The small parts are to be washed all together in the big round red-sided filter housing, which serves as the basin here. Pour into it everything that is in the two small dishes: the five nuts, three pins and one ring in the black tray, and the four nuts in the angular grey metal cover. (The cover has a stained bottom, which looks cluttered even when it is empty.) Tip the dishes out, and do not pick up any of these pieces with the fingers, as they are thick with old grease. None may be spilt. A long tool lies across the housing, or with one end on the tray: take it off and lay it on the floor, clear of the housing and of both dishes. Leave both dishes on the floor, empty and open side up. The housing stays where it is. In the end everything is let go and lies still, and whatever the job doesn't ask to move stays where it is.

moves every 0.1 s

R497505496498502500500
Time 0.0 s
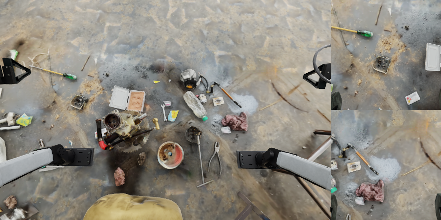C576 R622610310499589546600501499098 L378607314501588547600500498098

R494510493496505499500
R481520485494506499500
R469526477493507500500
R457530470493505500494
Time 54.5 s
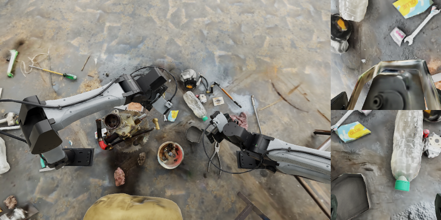C576 R553683284456575549572497569098 L487667315532592524443539428085

L464474549495480462490
L460476545497480462490
L458476543500480462490
L455476538502481462490
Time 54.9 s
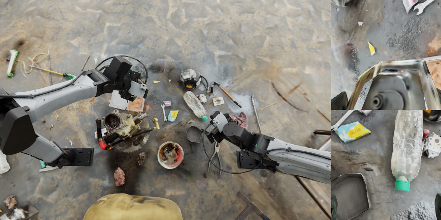C576 R553683284456575549572497569098 L463672328542587528476540411085

L453476537505481462490
L451475535507481462490
L448474534510481462490
L446473531512482463490
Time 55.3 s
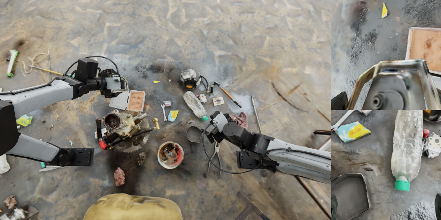C576 R553683284456575549572497569098 L437678334550578538514536408085

L444472529515482464490
L442470525517482466490
L439470521519482467490
L438475513520481470490
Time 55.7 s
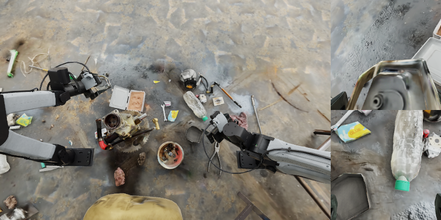C576 R553683284456575549572497569098 L410682338552564557551530420085

L437484505519482472490
L440496492516482475490
L442501486515482478490
L447506481513482481490
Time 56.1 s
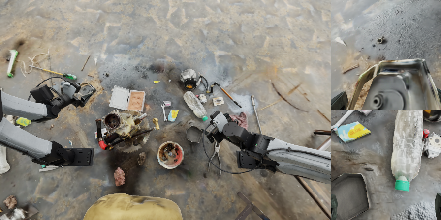C576 R553683284456575549572497569098 L386693330543555571580514441085

L451510479512482483490
L461507482512485487490
L469503486512488490490
L482497497514495495490
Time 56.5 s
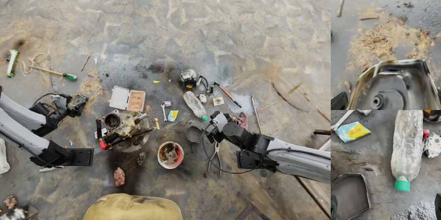C576 R553683284456575549572497569098 L372705320531554578593497464085

L490498503514499498490
L498497508514503500490
L501495510513505501490
L502495508511505501490
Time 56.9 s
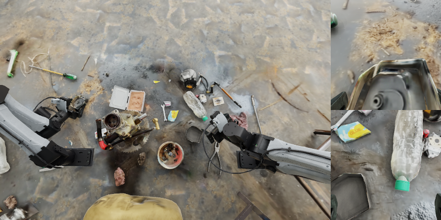C576 R553683284456575549572497569098 L370709320531550581594497466085

L503497505507504500490
L503498503506503500490
L503499501504502499490
L503499500503502499490
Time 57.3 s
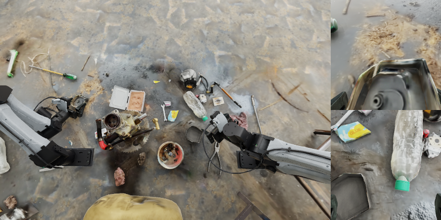C576 R553683284456575549572497569098 L370710321532547582593499465085

L503498500
L503498500
L503498500
L503498500
L503498500
L503498500
L503498500
L502499500501501500514
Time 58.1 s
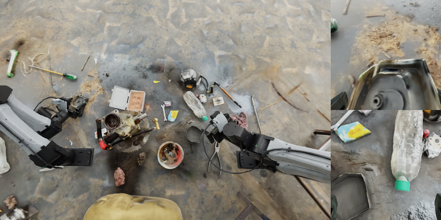C576 R553683284456575549572497569098 L370710321532547582594499465086

L500500500500500500513
L498494501501500501511
L496482504505501502500
L496466498506502502500
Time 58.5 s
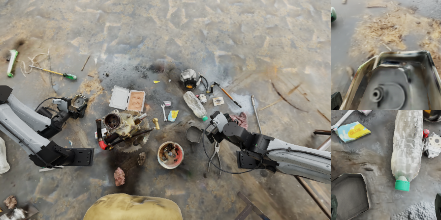C576 R553683284456575549572497569098 L369712320531550581594496467097

L493451494507502503500
L494443489507503502500
L499443487506505500500
L506457488505506499500
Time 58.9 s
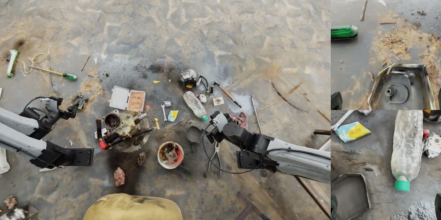C576 R553683284456575549572497569098 L365697316526550583596500471097

L510470490504507497500
L512484494504507497500
L510488497504506498500
L508486501507506500500
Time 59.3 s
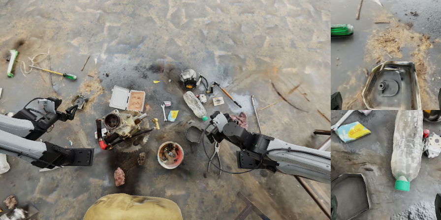C576 R553683284456575549572497569098 L366696313529553580595495469097

L505484503508505501500
L504483505509505502500
L504482505510505502500
L502484505509505502500
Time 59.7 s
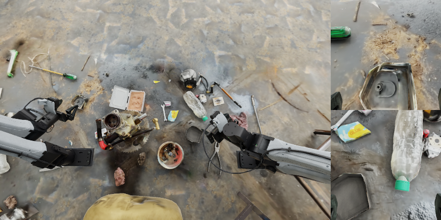C576 R553683284456575549572497569098 L367694313530551581594495467097

L501487505507504501500
L500492504505502501500
L500495503503501501500
L499499502
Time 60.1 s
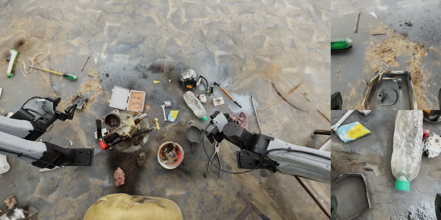C576 R553683284456575549572497569098 L367691314532546583593499464097

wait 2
L500502499
L500502499
L500502499
L500502499
L500502499
L500502499
L500502499
L500502499
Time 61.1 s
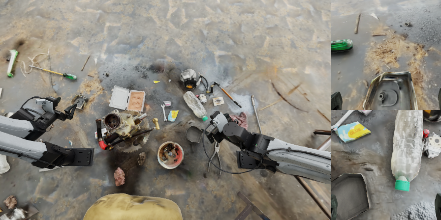C576 R553683284456575549572497569098 L367691315532546583593499464097

L500502499
hold
hold
hold
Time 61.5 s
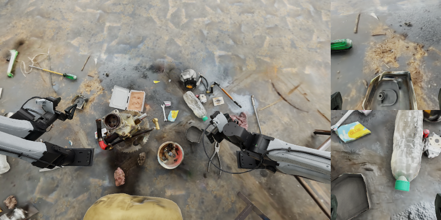C576 R553683284456575549572497569098 L368691314532546583593499464097

hold
hold
hold
hold
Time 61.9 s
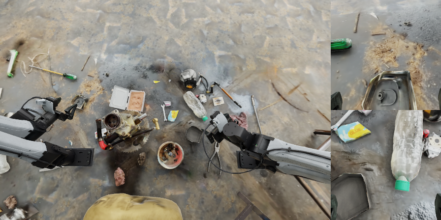C576 R553683284456575549572497569098 L368691314532546582593498464097

hold
hold
hold
hold
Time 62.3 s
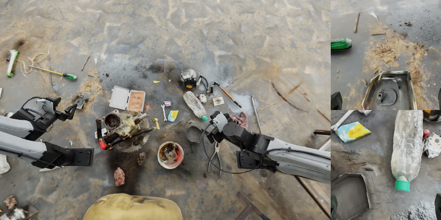C576 R553683284456575549572497569098 L368691314532546582593498464097

done
